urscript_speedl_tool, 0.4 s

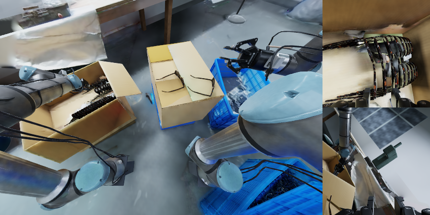R 275 282 407, -95 -2 30, 18 -83 52, 34. L -569 634 494, 36 86 36, 82 -48 31, 34. Camera 1108, 0 89 45, 100 0 0

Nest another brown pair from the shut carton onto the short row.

speedl(in_tool([0.000, 0.000, 0.000, 0.00, 0.00, 0.00]), a=5) # right
rq_move(156) # right
speedl(in_tool([0.000, -0.001, 0.001, 0.00, -0.01, 0.00]), a=5) # left
rq_move(155) # left
